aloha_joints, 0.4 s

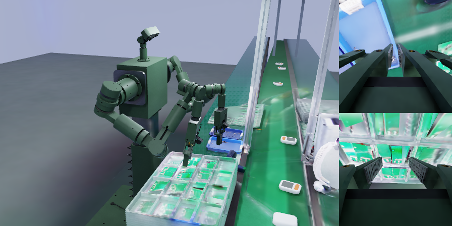R joints 156 -83 54 93 68 -141 -116, 413 -331 186, -15 -1 -99, 6 -100 0, 64. L joints -122 -106 137 -91 -15 123 -41, 473 167 71, 0 0 -100, -27 -96 0, 12. Torso joints 188. Base. Head 0 51. Camera 780 -1583 901, -32 88 -34, 94 34 0
[-2.121, -1.849, 2.398, -1.591, -0.270, 2.141, -0.712, 0.14, 2.718, -1.452, 0.947, 1.617, 1.193, -2.467, -2.023, 0.75, 0.188, 0.000, 0.000, 0.000, 0.000, 0.898]

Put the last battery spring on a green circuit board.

[-2.120, -1.704, 2.237, -1.674, -0.287, 2.165, -0.697, 0.20, 2.718, -1.452, 0.947, 1.617, 1.193, -2.467, -2.023, 0.74, 0.188, 0.000, 0.000, 0.000, 0.000, 0.897]
